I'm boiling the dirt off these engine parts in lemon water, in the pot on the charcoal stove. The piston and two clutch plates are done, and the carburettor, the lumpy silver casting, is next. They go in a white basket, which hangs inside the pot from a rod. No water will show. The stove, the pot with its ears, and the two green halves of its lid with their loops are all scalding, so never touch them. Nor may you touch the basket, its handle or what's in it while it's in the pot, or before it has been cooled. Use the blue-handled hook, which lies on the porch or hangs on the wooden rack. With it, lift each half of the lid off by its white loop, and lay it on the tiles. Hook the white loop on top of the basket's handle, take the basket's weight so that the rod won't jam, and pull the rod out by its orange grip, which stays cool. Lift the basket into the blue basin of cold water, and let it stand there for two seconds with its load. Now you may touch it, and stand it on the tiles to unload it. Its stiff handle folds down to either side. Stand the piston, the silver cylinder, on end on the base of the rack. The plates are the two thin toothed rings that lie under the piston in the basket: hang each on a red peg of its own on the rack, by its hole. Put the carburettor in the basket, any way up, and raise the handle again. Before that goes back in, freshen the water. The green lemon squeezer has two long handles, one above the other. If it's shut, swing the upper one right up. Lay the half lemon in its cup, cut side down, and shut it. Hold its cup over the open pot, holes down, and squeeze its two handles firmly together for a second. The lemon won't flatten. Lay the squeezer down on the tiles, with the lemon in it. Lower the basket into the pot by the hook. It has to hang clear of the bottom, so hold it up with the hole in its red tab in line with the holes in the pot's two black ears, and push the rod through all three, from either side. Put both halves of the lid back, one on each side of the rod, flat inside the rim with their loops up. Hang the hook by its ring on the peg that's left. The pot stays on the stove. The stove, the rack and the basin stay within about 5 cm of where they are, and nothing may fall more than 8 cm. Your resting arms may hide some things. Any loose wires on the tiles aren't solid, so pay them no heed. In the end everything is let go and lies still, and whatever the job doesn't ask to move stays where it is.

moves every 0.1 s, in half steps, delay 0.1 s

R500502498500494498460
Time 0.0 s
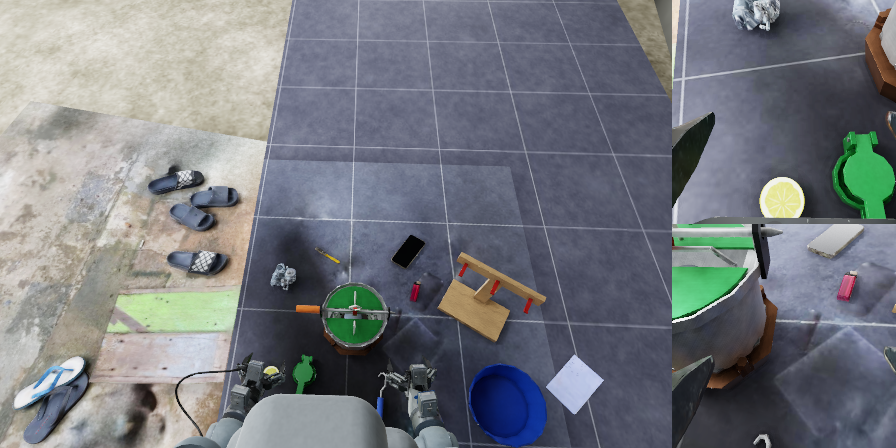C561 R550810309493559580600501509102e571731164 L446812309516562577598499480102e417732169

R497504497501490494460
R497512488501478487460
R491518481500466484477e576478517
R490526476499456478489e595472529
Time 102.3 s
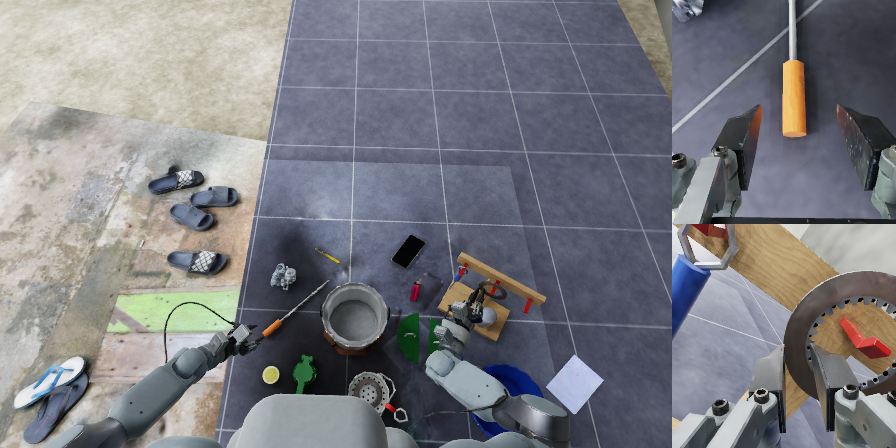C561 R622813365556502583564435458017e609739253 L432841334548573549568505427048e367726236

R512524505
R508524500
R504516499
R502512500
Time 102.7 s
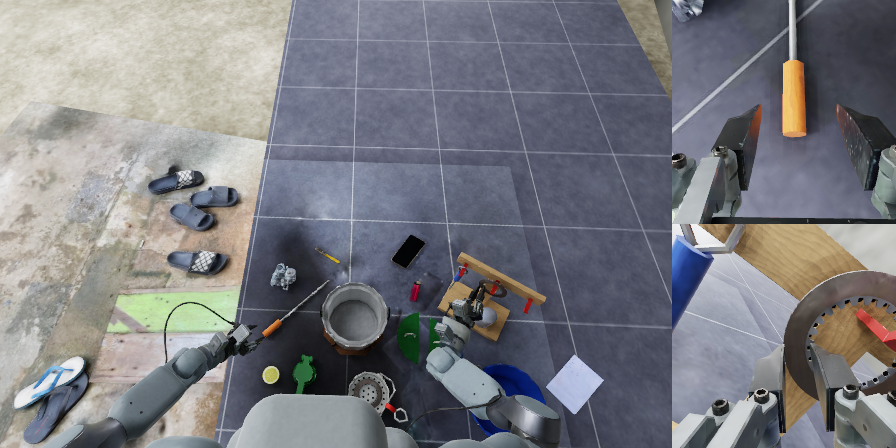C561 R624817366557502582563435458017e606743253 L432841334548573549568505427048e367726236

R502506500
hold
R500500500500500500514
R500500500500500500510
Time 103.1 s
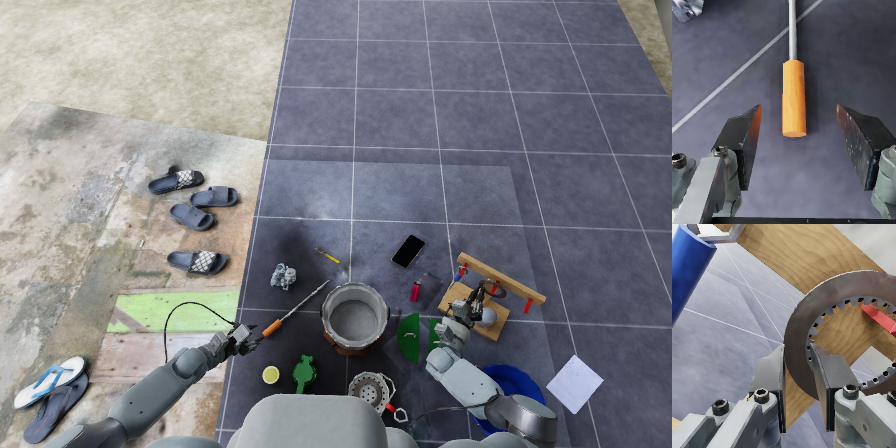C561 R624818366557502582563435458018e605744253 L432841334548573549568505427048e367726236

R500500500500500500509e496506493
Re496506493
hold
hold
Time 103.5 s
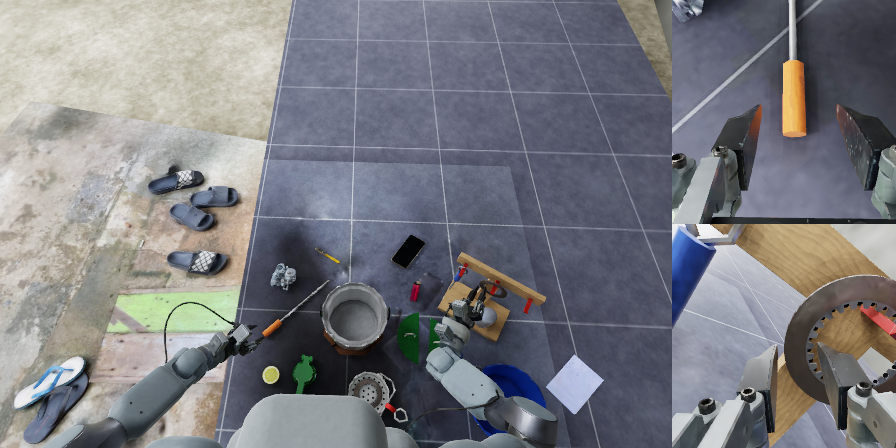C561 R624818366557502582563435457027e605744252 L432841334548573549568505427048e367726236

hold
R494502493
R490502486
R478500468
R469500456
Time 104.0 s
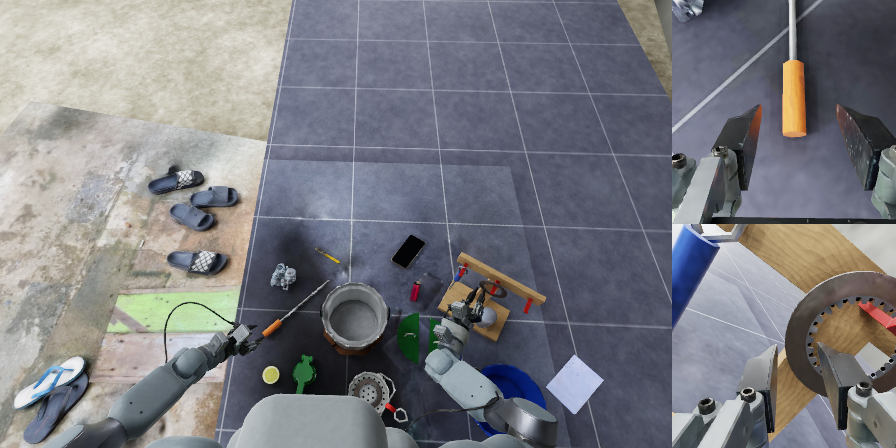C561 R623818364557502582563435457027e605744251 L432841334548573549568505427048e367726236

R463502449
R461504448e499512453
R472502461e495514454
R487504470
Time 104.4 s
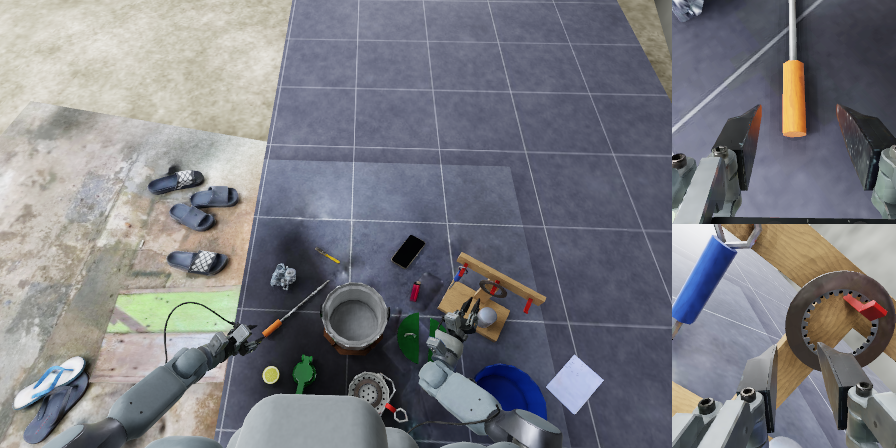C561 R616818355557502582563435458027e606745246 L432841334548573549568505427048e367726236

R494498491
R498498499
hold
hold
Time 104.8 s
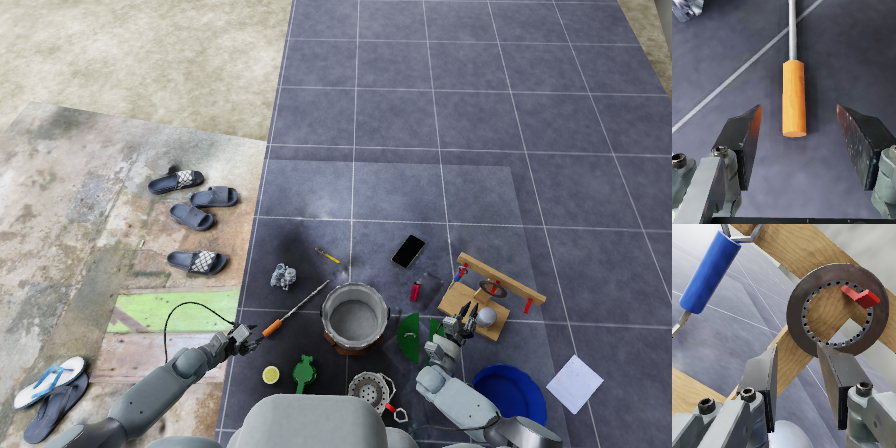C561 R615818353557502582563435458027e606746242 L432841334548573549568505427048e367726236

R490500492497500503506
R480504486493500504506
R451512467482498510505
R429520451473496517500e517488451
R401524437466494522500e517488440
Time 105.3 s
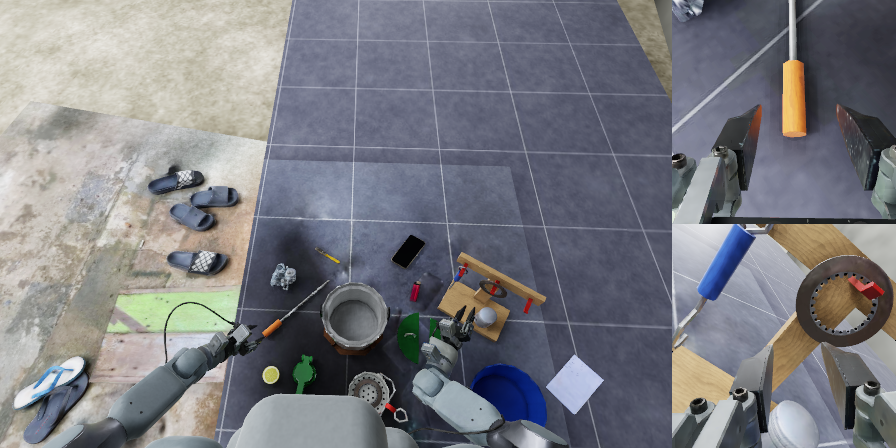C561 R610820348557512581566434464032e608744239 L432841334548573549568505427048e367726236

R390526428461496526500
R382522428459494526500
R380520430461492526500
R382522428461494526500e493506463
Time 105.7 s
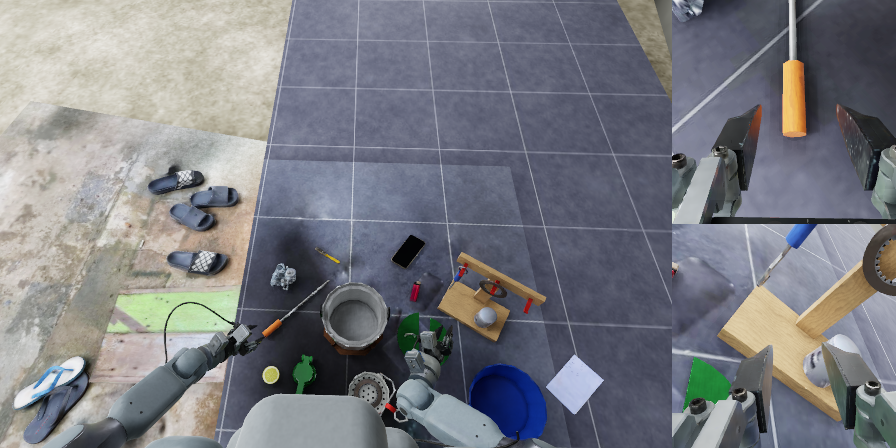C561 R589827333550544575577438485033e610742231 L432841334548573549568505427048e367726236

R384522427461494526500e483514463
R383524425459496526500
R386522429461494526500
R385520431461494526500
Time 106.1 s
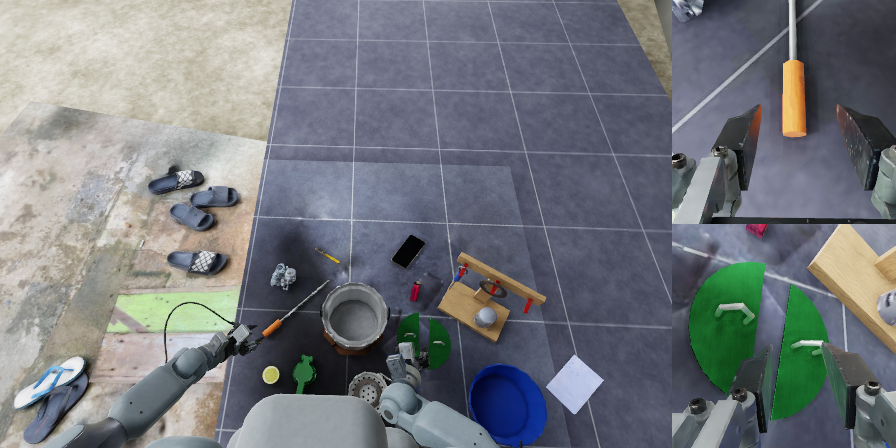C561 R566834317538572559587451505033e608745226 L432841334548573549568505427048e367726236

R388522428460496524500
R389520430460496524500
R390522428460496524500e484516553
R391520433462494523500e492508580
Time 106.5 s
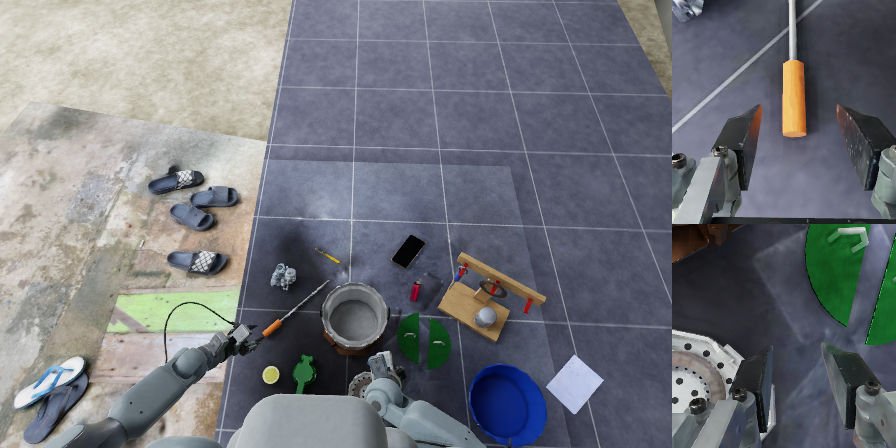C561 R543839300522592534594471520033e602750227 L432841334548573549568505427048e367726236

R390522436462492523500
R406522442465494519500
R420520449471496515500e480508564
R449514469480496511500e491498558
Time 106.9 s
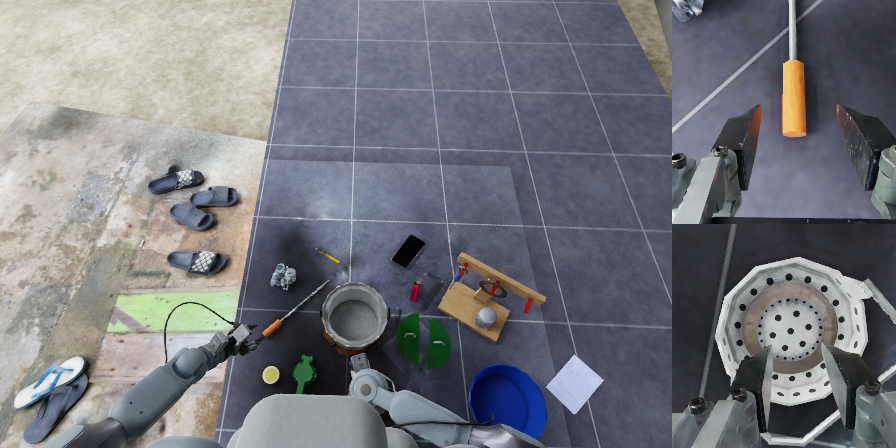C561 R522843285505600508596493528033e599752240 L432841334548573549568505427048e367726236

R469510483487496505500
R488506495
R495502497e501496512
Re507494511
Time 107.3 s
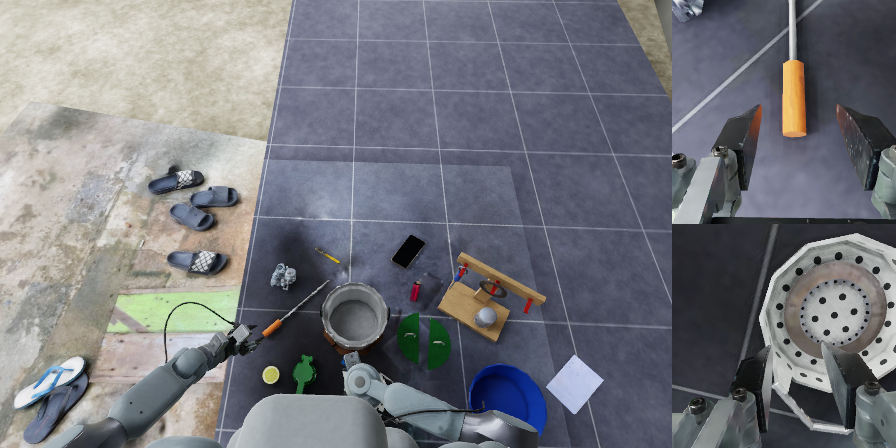C561 R515845282501600500595499530033e597752247 L432841334548573549568505427048e367726236

hold
hold
hold
R500508500
R500516500
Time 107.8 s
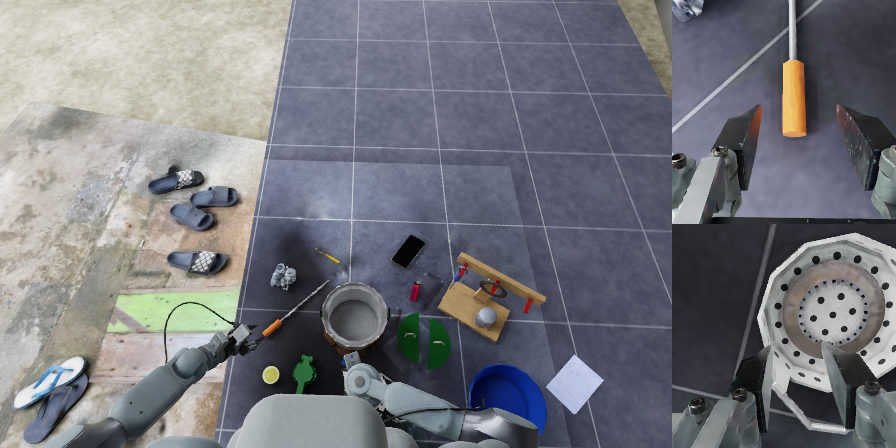C561 R516845282501600500595499530033e597752248 L432841334548573549568505427048e367726236

R502538500e505490528
R500552498500502500500e503490536
R508560500
R508558500
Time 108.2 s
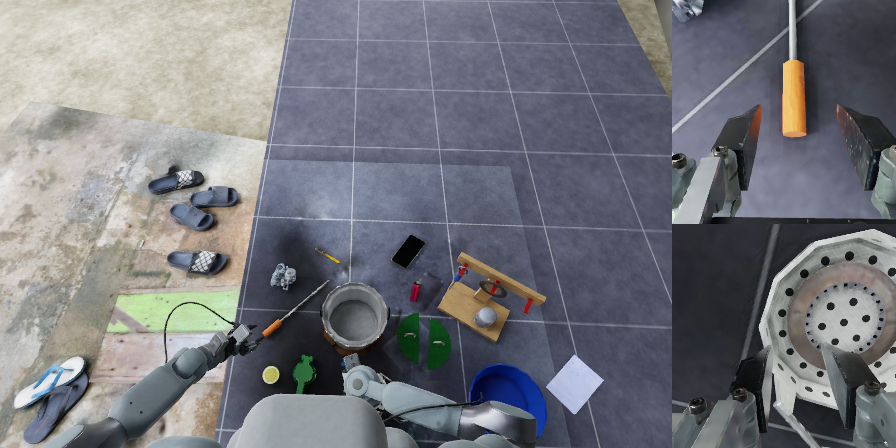C561 R515852282500600500596500530033e597751252 L432841334548573549568505427048e367726236

R503550497e492496529
R503544495e497490538
R504532501
R502524501
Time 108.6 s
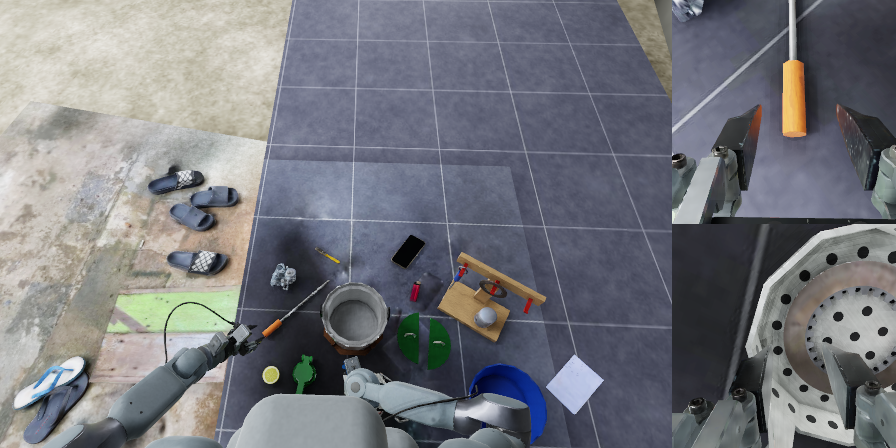C561 R516862281501600500596499529033e596750257 L432841334548573549568505427048e367726236

R500514502e500490527
R500508502e502486534
R500504502
R502504501
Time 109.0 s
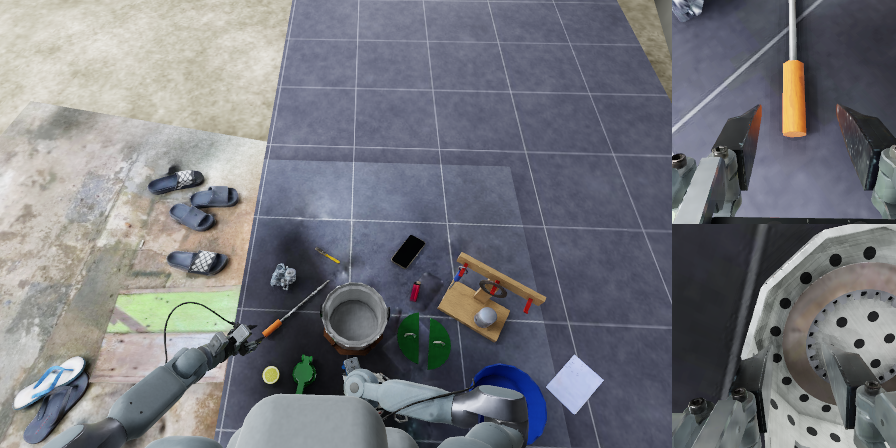C561 R516864281501600500596499529033e595749261 L432841334548573549568505427048e367726236

R502504501502500500467
R502502501502500500467
R501502498500500500477
R501502496498500500482
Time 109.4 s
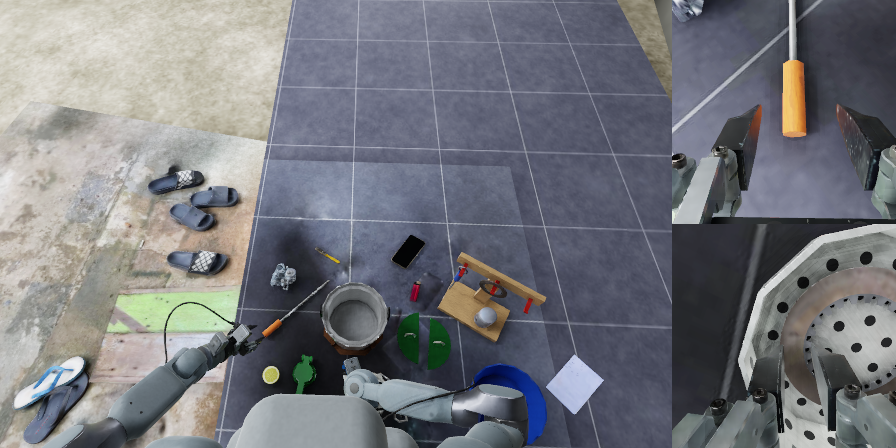C561 R516864282501600501596499529018e595749262 L432841334548573549568505427048e367726236

R501502496500500500482
R501502496500500500482
R501498496
R501492496
R501472496e511482520
R498452499e517476527
R498432507
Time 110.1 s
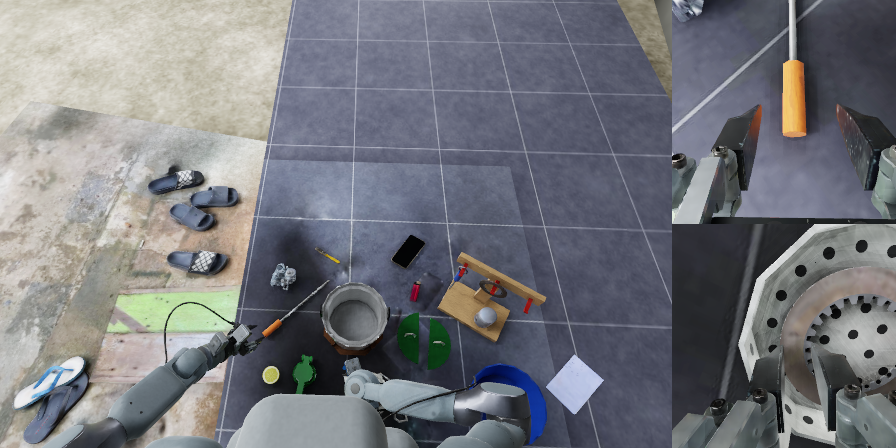C561 R516861281501600500596499529018e597747263 L432841334548573549568505427048e367726236

R495424503
R494438501
R493456504e510476524
R497478503e506482523
